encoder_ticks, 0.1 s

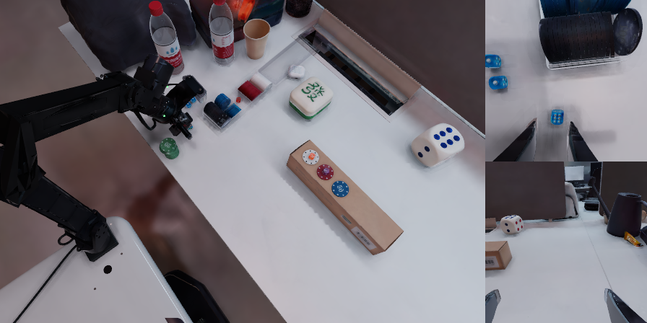R joints -1 0 0 -1 -2 1, 247 -299 152, 100 3 -5, 3 -100 -3, 88. L joints 27 91 55 -30 12 25, 331 428 37, 41 -1 -91, -1 -100 0, 28. Camera 198 6 747, 24 31 -92, 79 -61 0
2036,2048,2048,2036,2030,2064,88,2354,3083,2673,1710,2180,2331,28

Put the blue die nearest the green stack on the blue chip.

2036,2048,2048,2036,2030,2064,88,2347,3097,2663,1735,2174,2322,29
